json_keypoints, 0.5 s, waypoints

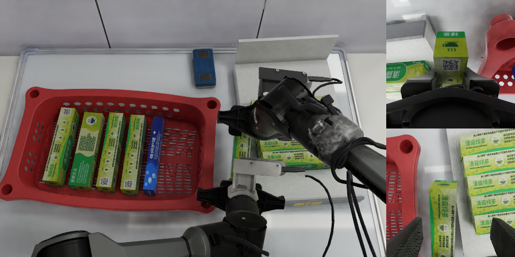R 329 -133 191, 30 1 -95, -13 -99 -5, 65. L 240 -101 102, 60 -9 -79, 14 99 -1, 27. Camera 7 0 868, 43 -1 -90, -3 -100 0
{"right": {"points": [293.0, -133.8, 305.5, 334.8, -90.8, 193.3, 323.7, -174.6, 189.0]}, "left": {"points": [167.8, -89.9, 197.5, 243.2, -77.8, 102.0, 236.6, -124.1, 102.3]}}

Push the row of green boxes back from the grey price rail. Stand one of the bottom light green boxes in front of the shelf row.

{"right": {"points": [288.3, -112.8, 291.9, 326.2, -76.6, 175.9, 314.0, -160.8, 176.9]}, "left": {"points": [167.6, -90.5, 205.7, 242.7, -88.3, 110.9, 238.4, -118.3, 111.6]}}
